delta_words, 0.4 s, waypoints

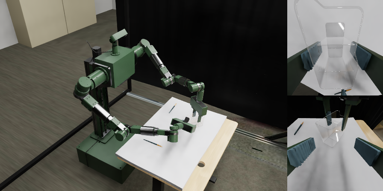R 323 1181 1368, 49 50 71, 82 0 -57, 86. L 396 1205 1465, 0 100 0, 38 0 -92, 62. Base. Head 0 50. Camera 1280, 0 56 83, 100 0 0

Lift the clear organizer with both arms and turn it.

R right 4 down 6 away 6 tipaway 0 close 1 L left 4 down 1 near 1 ccw 16 close 14 B500500500 E500500
